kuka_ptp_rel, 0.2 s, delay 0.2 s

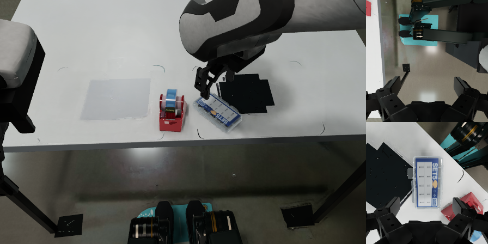R joints 9 36 8 -98 -5 133 113, 644 -64 97, -1 1 -100, -66 75 2, 85. L joints 0 -42 1 -154 0 112 44, 326 252 318, -1 -2 -100, -100 -3 1, 85. Camera 117 39 666, 59 -2 -80, -4 -100 -1

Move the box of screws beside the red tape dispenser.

R: PTP_REL {A1 0.00, A2 0.04, A3 -0.01, A4 0.07, A5 -0.01, A6 -0.01, A7 -0.04}
R: GRIP(85.0)
